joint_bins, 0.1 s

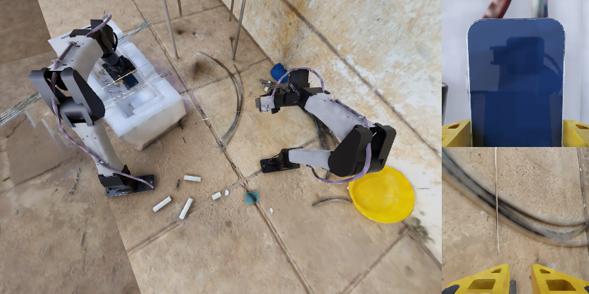R joints -1 71 44 -32 -31 -100, 293 -277 133, 45 50 -74, 80 13 58, 13. L joints -2 132 120 -58 -5 -32, 530 355 104, 33 9 -94, 51 -86 10, 56. Camera -82 24 702, 29 -13 -95, -15 -98 9

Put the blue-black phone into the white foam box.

128 128 128 128 128 128 38 128 128 128 129 128 128 40
